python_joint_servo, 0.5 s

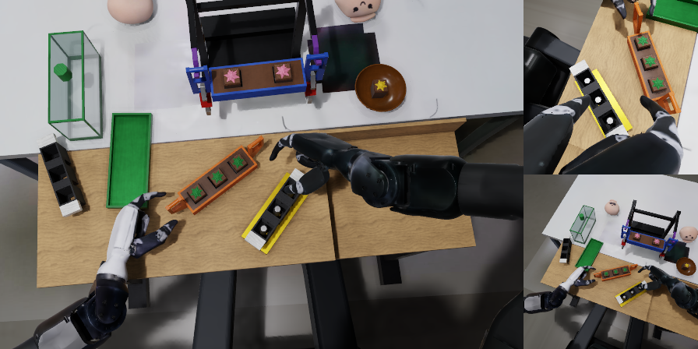R joints -100 -41 116 -15 76 11 -21, 422 -28 166, -29 56 -77, 93 34 -9, 54, tips -3 88 170, -5 158 186, -15 93 120, -33 96 122, -55 97 120. L joints -20 57 -57 -26 -36 18 45, 393 188 62, 29 -84 -45, 95 31 4, 48, tips -1 102 160, -1 173 167, 8 104 106, 27 105 107, 46 109 109. Camera 223 20 1014, 23 -2 -97, -7 -100 0
right.servo_j([-1.740, -0.712, 2.026, -0.257, 1.321, 0.191, -0.360])
right.gripper.move(0.054)
right.move_thumb(-0.003, 0.088, 0.170)
right.move_index(-0.005, 0.158, 0.186)
right.move_middle(-0.015, 0.093, 0.120)
right.move_ring(-0.033, 0.096, 0.122)
right.move_little(-0.055, 0.097, 0.120)
left.servo_j([-0.357, 0.994, -0.997, -0.456, -0.637, 0.315, 0.793])
left.gripper.move(0.048)
left.move_thumb(-0.001, 0.102, 0.160)
left.move_index(-0.001, 0.173, 0.167)
left.move_middle(0.008, 0.104, 0.106)
left.move_ring(0.027, 0.105, 0.107)
left.move_little(0.046, 0.109, 0.109)

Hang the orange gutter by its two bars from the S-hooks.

right.servo_j([-1.693, -0.493, 2.101, 0.147, 1.195, 0.061, -0.134])
right.gripper.move(0.060)
left.servo_j([-0.404, 1.015, -1.078, -0.450, -0.662, 0.264, 0.852])
left.gripper.move(0.046)
